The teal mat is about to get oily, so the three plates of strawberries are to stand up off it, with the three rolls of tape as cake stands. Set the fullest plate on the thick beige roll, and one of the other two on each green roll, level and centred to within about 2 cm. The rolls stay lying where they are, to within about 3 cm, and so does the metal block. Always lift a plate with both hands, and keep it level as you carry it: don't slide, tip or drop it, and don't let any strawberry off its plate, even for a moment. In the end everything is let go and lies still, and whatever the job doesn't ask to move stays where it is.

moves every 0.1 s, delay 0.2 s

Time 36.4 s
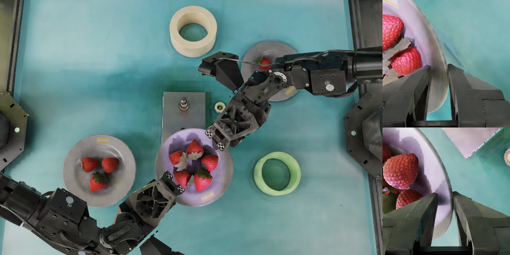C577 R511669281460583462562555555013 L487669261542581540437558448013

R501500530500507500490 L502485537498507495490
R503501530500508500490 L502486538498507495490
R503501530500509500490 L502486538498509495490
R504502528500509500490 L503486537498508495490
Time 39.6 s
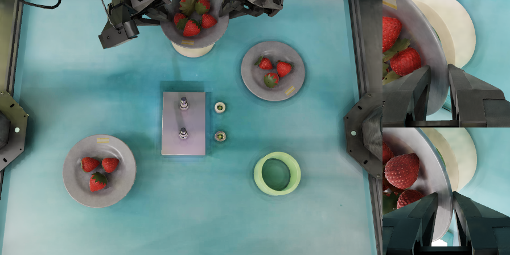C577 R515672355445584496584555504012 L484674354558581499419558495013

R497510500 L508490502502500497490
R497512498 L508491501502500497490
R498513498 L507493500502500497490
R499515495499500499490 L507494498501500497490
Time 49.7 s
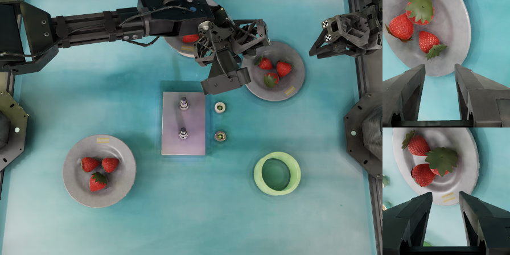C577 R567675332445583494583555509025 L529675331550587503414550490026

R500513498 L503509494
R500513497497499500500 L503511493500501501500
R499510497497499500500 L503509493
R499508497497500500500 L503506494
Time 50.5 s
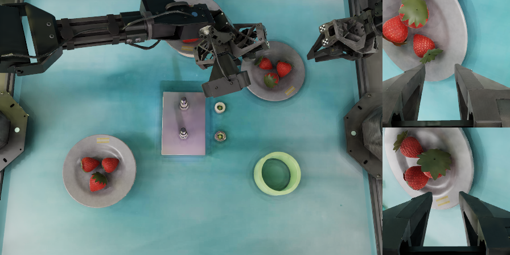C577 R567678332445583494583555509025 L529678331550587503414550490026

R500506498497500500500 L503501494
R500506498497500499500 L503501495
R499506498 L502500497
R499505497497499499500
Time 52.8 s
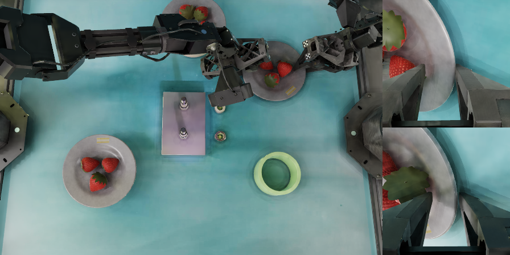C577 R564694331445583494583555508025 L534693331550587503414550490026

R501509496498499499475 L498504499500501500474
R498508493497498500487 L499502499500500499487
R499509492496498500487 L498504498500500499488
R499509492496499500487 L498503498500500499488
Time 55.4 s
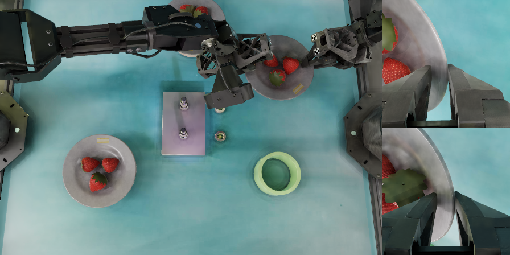C577 R561676325445583495583555508014 L530676324549587504413549491012

R488494461498495499490 L491478460
R489496461498495499490 L492481461500498498490
R491499461499495499490 L494484462
R493502461499495498490 L496487461500498498490
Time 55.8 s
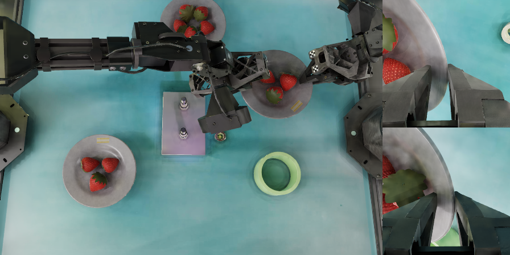C577 R558671313445583493583555510014 L526670311548587505413549488012

R494503462499495498490 L497488463501498498490
R496503463500495498490 L500489462501498498490
R499504462500495498490 L503491462501498498490
R500504463500495499490 L505492464501498498490
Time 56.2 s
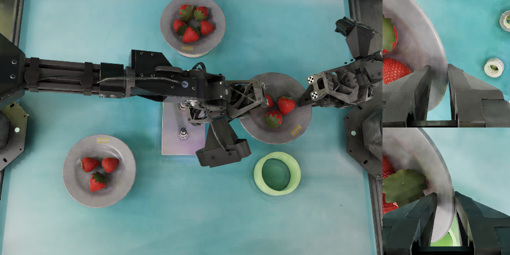C577 R556670300446584491583555512014 L524669297548588506414548486012

R503506463501496498490 L507493464
R506508463502496498490 L510495463501499498490
R505507469502496498490 L510495469
R507509470503496498490 L511495471
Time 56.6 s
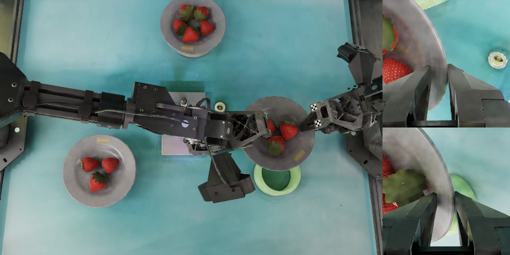C577 R557670286446583490582555513014 L525669283548588508414548484012

R508510473503496497490 L511497474501499498490
R507509474503496498490 L511496475
R506511481504496498490 L510499481
R505514485504497498490 L509501486
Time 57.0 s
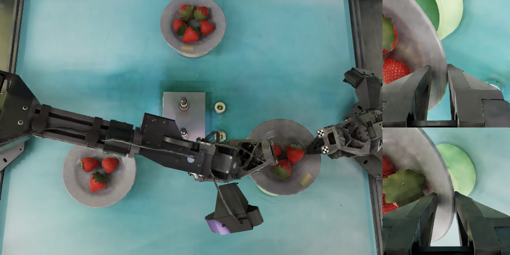C577 R559671275446583488582555514014 L528670271548587508415549482012

R504514489504497497490 L508502490
R504513491504497497490 L506500491
R502513496504497498490 L504500496
R501513498504498498490 L503501499
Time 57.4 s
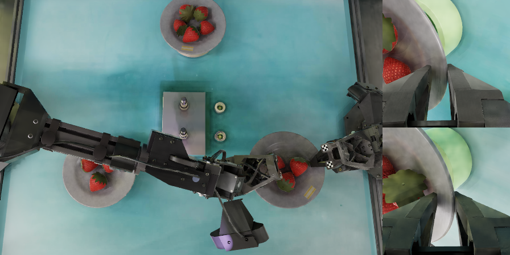C577 R561673270446583488582555515014 L530672266548587509415549482012

R501512499504498498490 L502502501501501499490
R501513500504498497490 L502504501
R501513500504498497490 L501504502
R501511500504498497490 L501502502
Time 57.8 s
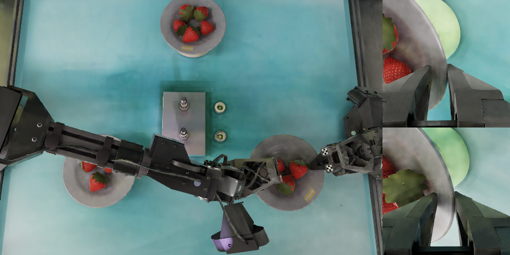C577 R561675269445583488582556515014 L530674265548587509415549482012

R501509501504498497490 L501500502
R501508501503498497490 L501498502
R501507501503498497490 L501498502
R501507501504498497490 L501498502
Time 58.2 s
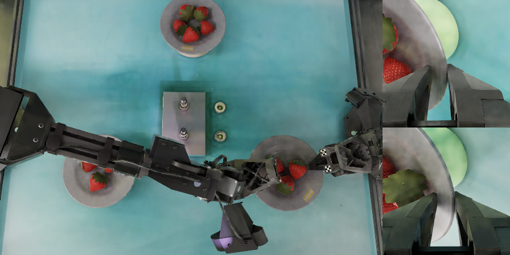C577 R561676269446583489582556515014 L530675265548587509415549482012

R501507501504498498490 L501498503
R501507501504498498490 L500498502
R500507500503498497490 L500498502
R500507500503498497490 L500497501
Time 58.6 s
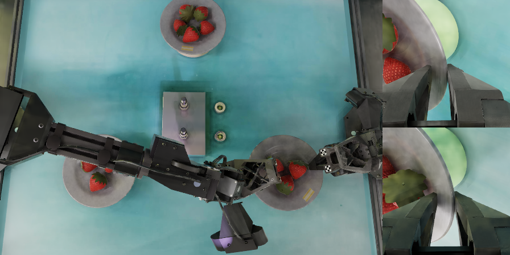C577 R561676269446583489582556515014 L530675265549587509415549482012

R500507500503498497490 L500497502
R500506500503498498490 L500497502
R501506500503498498490 L500497502
R500506500503498498490 L500496501
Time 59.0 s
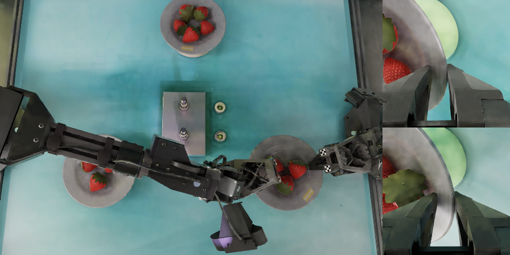C577 R561676269446583488582556516014 L530675265549587509415549482012

R500506500503498498490 L500497502
R500506500503498498490 L500497502
R501506500503498498490 L501496502
R500505500503498498490 L500496502
R501506500503498497490 L500496502
R500505500503498498490 L501496501
R500505500503498497490 L500496502
R501505500503498497490 L500496501
R500505500503498498490 L500496502
R501506500503498498490 L500496502
R500505500503499498490 L500496502
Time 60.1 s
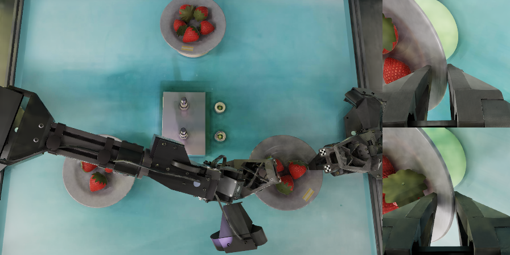C577 R561677269446583488582555516014 L530675265549587509415549482012

R502512502504499497490 L500505503500500501490
R502517503504499497490 L499512503
R503517503503498497490 L499512502
R503519503503498496490 L500514503
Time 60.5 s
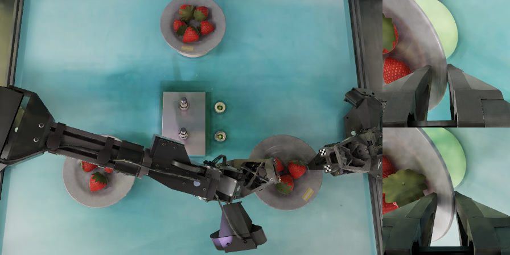C577 R561677269445583489581556515014 L530676265548587509415549483012

R504520503503498496490 L500516503
R504518503504498496490 L501512502
R504515503504499496490 L501510502
R504514502504499496490 L501508501
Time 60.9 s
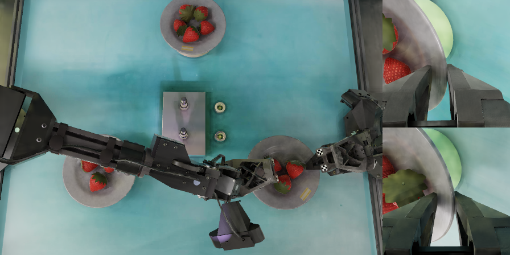C577 R561680270445583488581556515014 L530679265548587508415549483012

R504512502503499496490 L501506501499499499490
R504510502503499496490 L501504501
R504508502503499496519 L501501500499499499519
R504507502503499496519 L500498500499499499519
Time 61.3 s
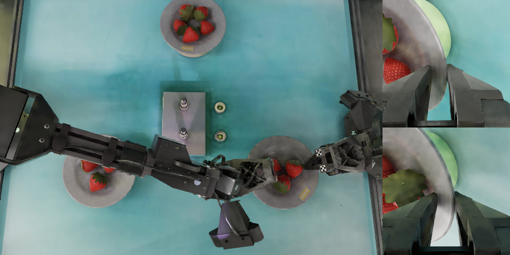C577 R561682270445583488581556515014 L530681266549587508415549483012

R505506503503499496514 L500495500499499499515
R505504502502499497500 L499493500
R505503502502499497500 L498491500
R505504502503499497500 L499490500
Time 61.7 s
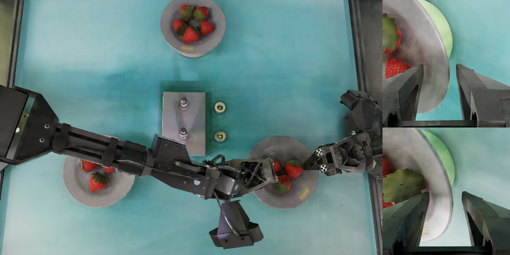C577 R562682270446583488582555515031 L530681265550586508415550483029

R504505502503499497500 L499491500
R503506501503499497500 L500493499
R502506500502499497500 L500493499
R502506500502499497500 L500493499
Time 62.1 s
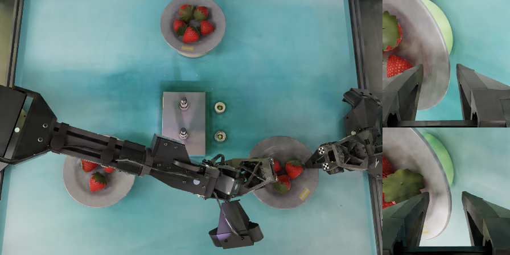C577 R563681271446584489582555515031 L530680266549587508415550483030

R502506500503499497500 L500494499
R502506500503498497500 L500493499
R502506500503498497500 L500493499
R502506500503498497500 L500494500
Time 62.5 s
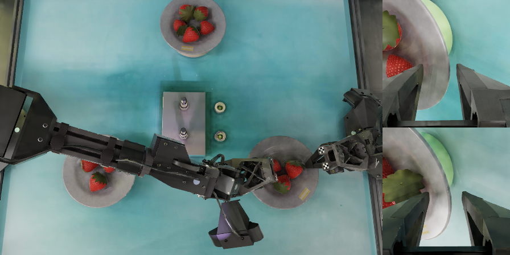C577 R563681271446584489582555514031 L530680266549587508415550483030

R502506500503498498500 L500496499
R502506501503498498500 L500496499
R502506500503498497500 L500498499
R502506500502498497500 L500498499
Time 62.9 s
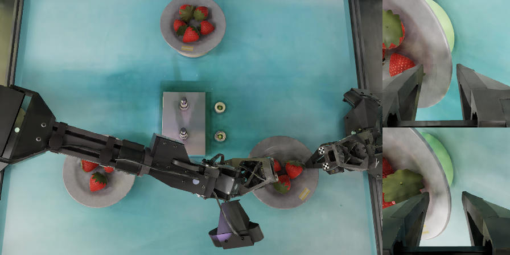C577 R563681271446584489582555514031 L530679266550586508415550483030

R502507500503498497500 L500497499
R502506501503499497500 L500498499
R502506501503499497500 L500498499
R502506501503499497500
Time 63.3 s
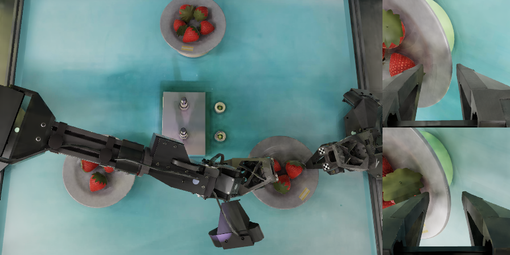C577 R563681271446584488582555515031 L530679266550586508415550483030

R502506500502499497500
R502506500502498497500
R501506500502499498500
R501506501503499498500
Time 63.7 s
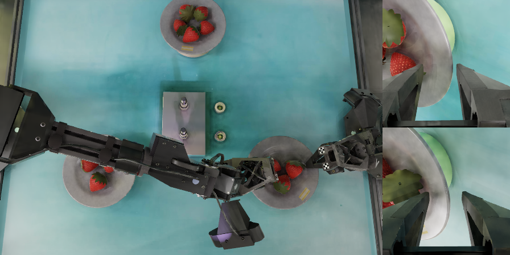C577 R563682271447584489583555514031 L530678266550586508415550482030

R501506501503499497500
R502506500503498497500
R502506500503498497500
R502506500503498497500
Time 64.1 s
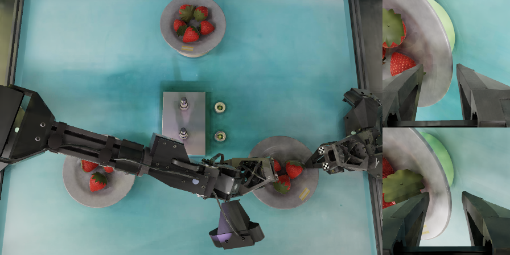C577 R563681271446583489582555514031 L530678266550586508415550482030

R501499499503498498500 L498496500
R501493498502498499500 L495492500
R503483497502497499500 L492488499
R505475496503497499500 L488488498501500502500
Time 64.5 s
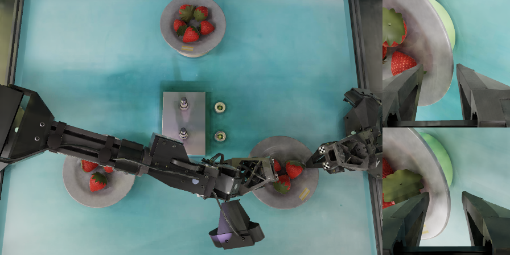C577 R563681271446584489582555514031 L530677266550586508416551482030

R507466496503497499500 L488478497
R509460496504497499500 L488470496
R505465497503498499500 L492469496
R503472498502498499500 L496473497
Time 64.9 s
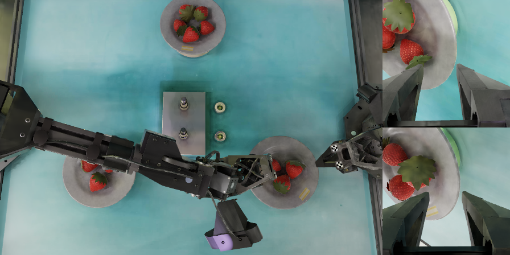C577 R566671271446583489582555516031 L527670266549587509415550481030

R499483498 L498485498
R498493498 L499495499
R497497498503499499500 L500500498
R497498498503499499500 L501500497
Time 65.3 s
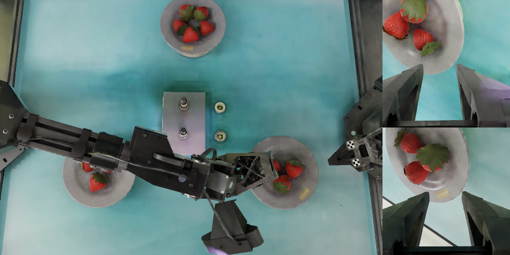C577 R568663270446583488582555516031 L525662266549587509415549481030

R497499497503499499500
R497499497 L500501497
R497499497502498499500 L500502498
R496499498502499499500 L500502498
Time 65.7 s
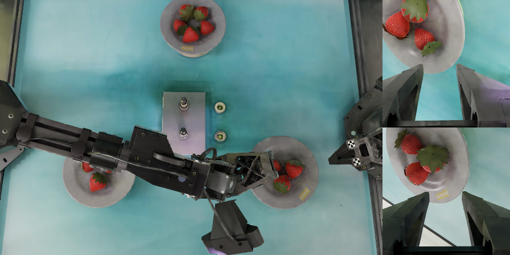C577 R568663271446583489582555516031 L525662266549587509415550481030

R496499498 L500502498
R496499498503499499500 L500502498
R496499498503499499500 L500502498
R496499497502499499500 L500502498
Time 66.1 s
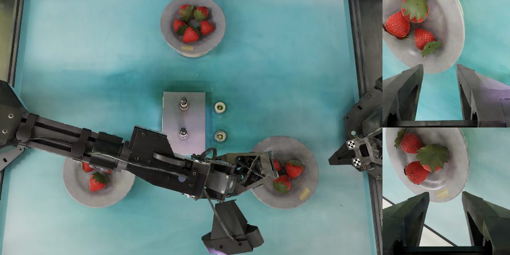C577 R568663271446583488582555516031 L525662266549587509415550481030

R496499498 L500502498
R497499497502499498500 L500502498
R496499498503499499500 L500502498
R496499498503499499500
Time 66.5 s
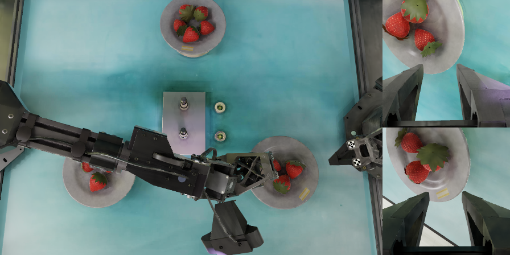C577 R568663270446583488582555516031 L525662265549587509415550481030

R496499498503499499500 L500502499
R496500498503499499500
R497500498503499499500
R497500498503499498500
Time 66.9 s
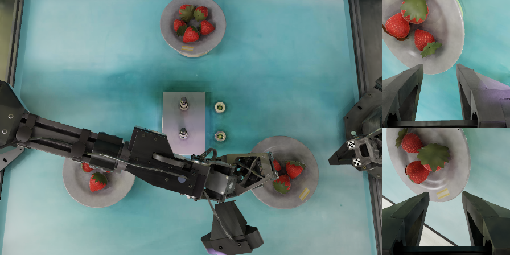C577 R568662271446583488582556516031 L525662265549587509415550481030

R497500497503498498500
R497500497
R496500497
R496500498
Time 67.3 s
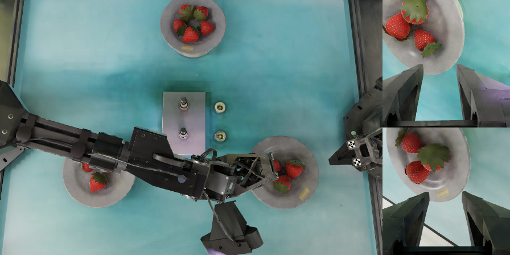C577 R568663270446583488582555516031 L525662265549587509415550482030

R496499498
R496500498
R496500498
R496500498
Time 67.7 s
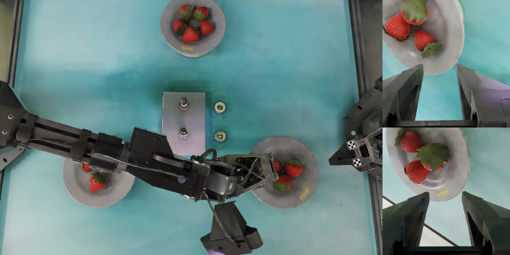C577 R568662270446583488582555517031 L525662265549587509415550482030

R496500498
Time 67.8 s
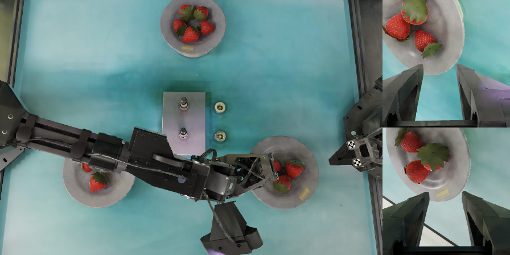C577 R568662270446583488582555517031 L525662265549587509415550482030

done
